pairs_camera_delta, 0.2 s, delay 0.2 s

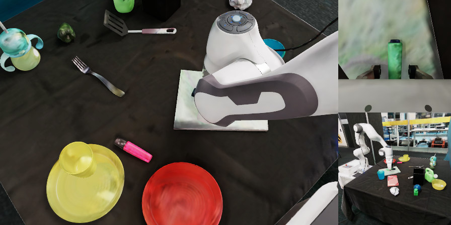R 123 -38 764, 1 45 89, -41 82 -41, 49. Camera 696, -1 -45 -89

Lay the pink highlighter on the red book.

position x=-15 y=-9 z=-43 rotation rx=+0.2 ry=+0.0 rz=+0.3 grip=+1
